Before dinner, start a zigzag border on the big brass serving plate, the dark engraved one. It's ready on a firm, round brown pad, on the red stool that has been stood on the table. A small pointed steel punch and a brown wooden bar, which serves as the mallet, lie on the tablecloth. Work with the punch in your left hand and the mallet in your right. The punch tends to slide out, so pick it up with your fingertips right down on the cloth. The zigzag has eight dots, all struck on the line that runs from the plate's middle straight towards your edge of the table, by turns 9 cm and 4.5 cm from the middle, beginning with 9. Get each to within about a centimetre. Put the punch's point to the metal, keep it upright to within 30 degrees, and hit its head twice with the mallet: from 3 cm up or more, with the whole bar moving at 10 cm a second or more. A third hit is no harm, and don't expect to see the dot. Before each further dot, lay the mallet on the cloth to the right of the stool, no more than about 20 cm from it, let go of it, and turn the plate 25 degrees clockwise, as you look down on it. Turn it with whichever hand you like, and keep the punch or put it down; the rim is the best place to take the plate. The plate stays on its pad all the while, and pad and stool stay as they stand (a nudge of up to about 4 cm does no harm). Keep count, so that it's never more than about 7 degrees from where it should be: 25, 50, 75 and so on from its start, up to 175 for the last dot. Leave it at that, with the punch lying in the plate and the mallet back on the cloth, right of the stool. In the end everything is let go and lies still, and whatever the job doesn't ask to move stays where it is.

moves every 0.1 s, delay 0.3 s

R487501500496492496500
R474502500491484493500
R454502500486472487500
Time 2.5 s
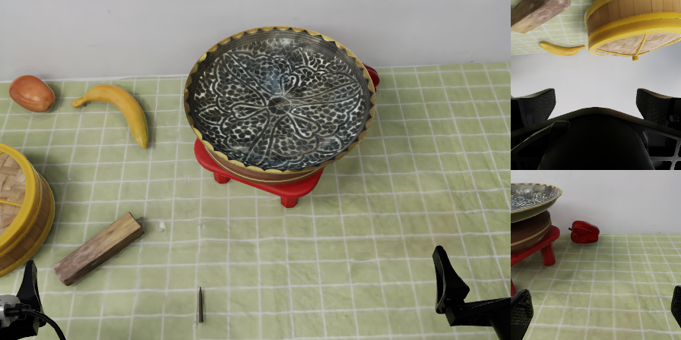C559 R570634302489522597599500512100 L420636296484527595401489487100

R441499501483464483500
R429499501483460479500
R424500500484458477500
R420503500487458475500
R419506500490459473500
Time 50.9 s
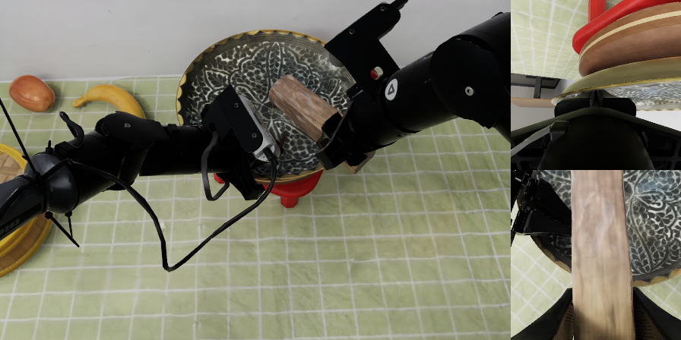C559 R525612327469589535573499568037 L510633337576555535457501590005

L499504500
L499504500
L500504499
R500533500491500494490 L500504500
R500566501482500489490 L499504500
R501529500492500495490 L499504499
R503476497506500504490 L500504499
R503458497511500507490 L500503500
R502469498509500505490 L500503500
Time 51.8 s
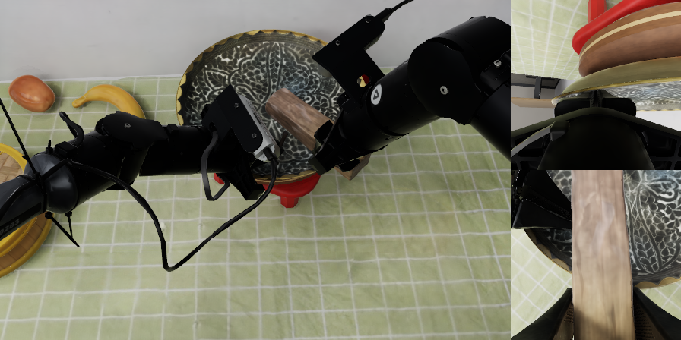C559 R525620327474592528573500569037 L510633337576555535457501590005

R501524499494500496490 L500503499
R500569501481501489490 L500503499
R501530500492501495490 L500503500
R502474497507501505490 L500503499
R503455497512501508490 L500503499
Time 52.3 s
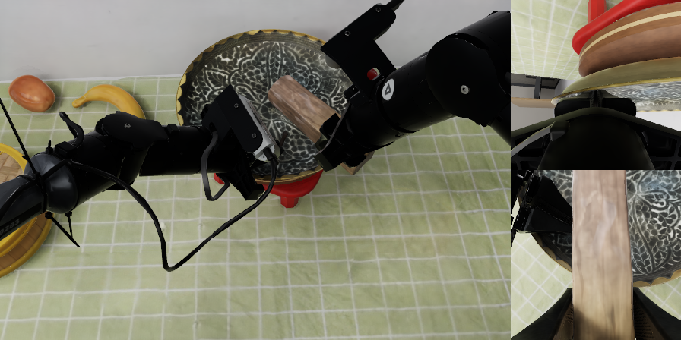C559 R525615327471590531572499569037 L510633337576555535457501590005

R502467499509501506490 L500503500
R501488499503501502490 L500503500
L500503499
L500503499
L500503500
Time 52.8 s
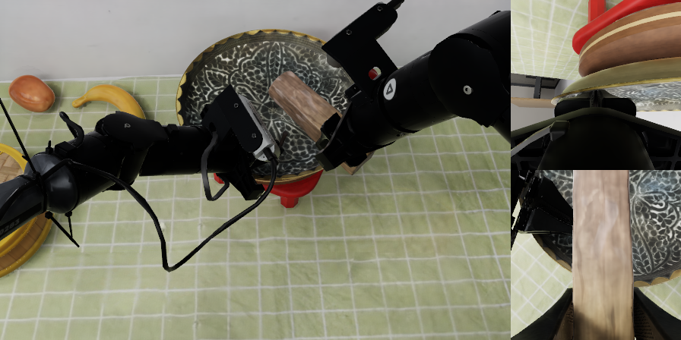C559 R525612327470589534572498569037 L510633337576555535457501590005

L500503499
L500503499
R516505506503509502490 L500503499
R530511513505517503490 L500503499
R551520522504528507490 L500497499
R565526531502536510490 L500490500
R570536532498536510490 L500489507
R567543530495534510490 L500488515
R555555526492524506490 L502488524
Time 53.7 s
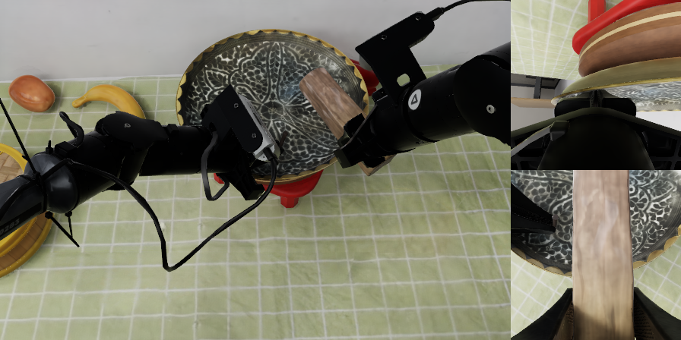C559 R535616330474587542585500553037 L510633337576555535457501590005

R547567525490516502490 L504488529
R536576522489507497490 L505487525
R529578519490502494490 L505486520
R522573516492499493490 L505486511
R518568514494498493490 L504486506
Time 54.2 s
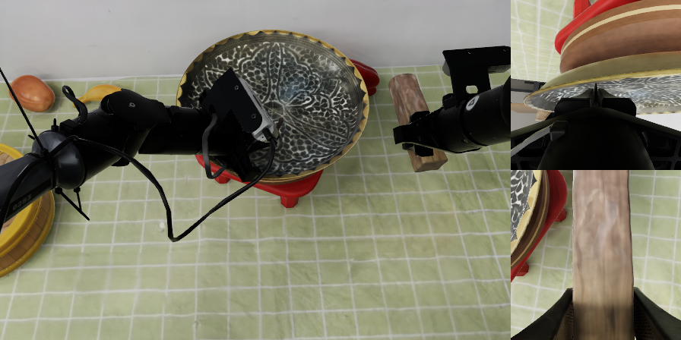C559 R560635341484590541598509517037 L508634345574558535457500590005

R516559512496498493490 L504486503
R515553510497498494490 L504486502
R512545507498499496490 L504486502
R510539504499500497490 L504486502
R507531501 L504486501
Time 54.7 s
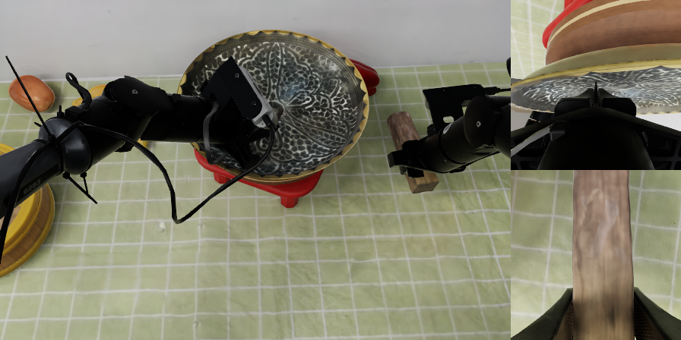C559 R567664348492595531599503517037 L509634348574558534458500591005

R506524500 L503488501
R505516499499500499518 L502491500
R505511498499500499518 L501493500
R502491493499504503516 L501494500
R499474488498507506500 L501495500
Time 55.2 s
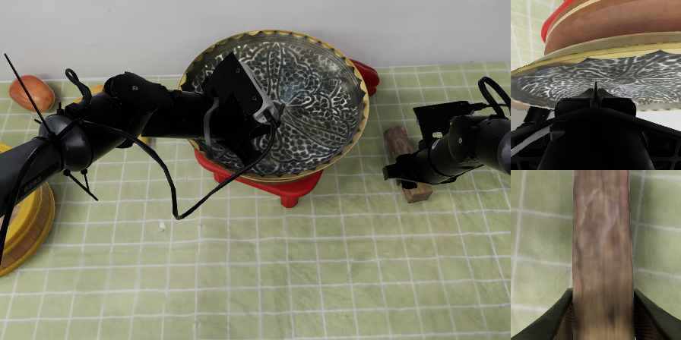C559 R568674349494595531599501517038 L509633349575557534458501591005

R488449484495515518500 L500496500
R477432483493522530500 L500497499
R467423484491523539493 L500497499
R461421484490521544493
R454429488490516543491
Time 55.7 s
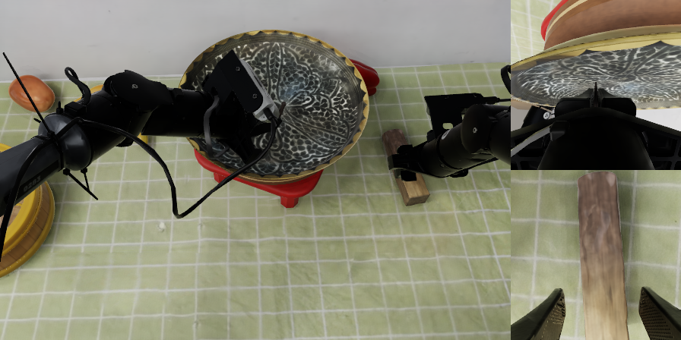C559 R566659347485594532599515505053 L509632349575557534458501591005

R448436491489513542494
R453455495490508533495
R461470497491505525500
R477485498494502514500
R487495498496500508500
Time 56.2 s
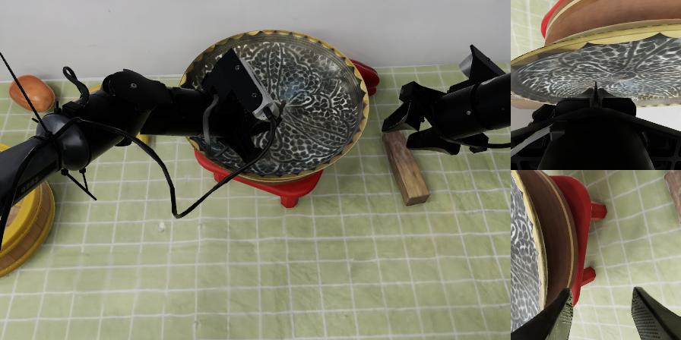C559 R550632344447580529578559479042 L509631349575556535458501591005

R493501497497499504500
R496504497497499503500
R497504498497499502500
R497504498497499502500
R497505498
